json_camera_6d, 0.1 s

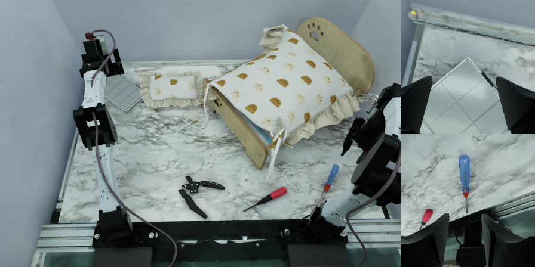R 490 69 895, 0 52 86, 83 48 -29, 47. L -399 -271 1190, -17 -36 92, 97 -21 10, 91. Camera 957, -2 -50 -87
{"right": {"position": [0.490, 0.069, 0.895], "rotation": [0.558, -0.712, 0.425, 0.830, 0.477, -0.290], "gripper": 0.047}, "left": {"position": [-0.399, -0.271, 1.190], "rotation": [-0.152, -0.911, -0.384, 0.973, -0.206, 0.104], "gripper": 0.091}}

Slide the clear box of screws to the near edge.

{"right": {"position": [0.490, 0.069, 0.895], "rotation": [0.558, -0.713, 0.425, 0.830, 0.477, -0.290], "gripper": 0.047}, "left": {"position": [-0.404, -0.265, 1.216], "rotation": [-0.139, -0.892, -0.430, 0.973, -0.204, 0.109], "gripper": 0.092}}
